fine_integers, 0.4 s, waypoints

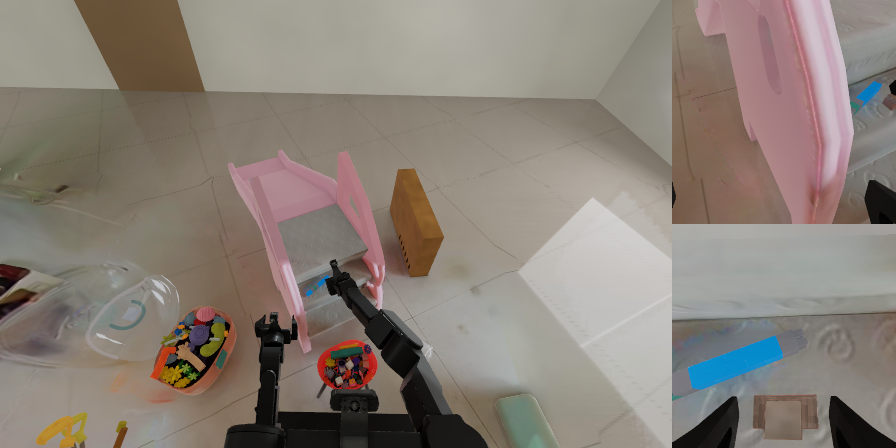R 664 37 377, 63 29 -72, 42 -91 0, 49. L 449 238 467, 93 2 -36, 1 -100 -3, 99. Camera -53 45 1550, 67 -1 -75, 0 -100 1
66426,3694,37730,-27072,-5888,-10927,4938,44936,23788,46660,-25642,119,-17615,9939

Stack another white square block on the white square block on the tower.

55099,2407,46185,-24699,-10022,-9996,5016,44936,23788,46660,-25642,119,-17615,9939
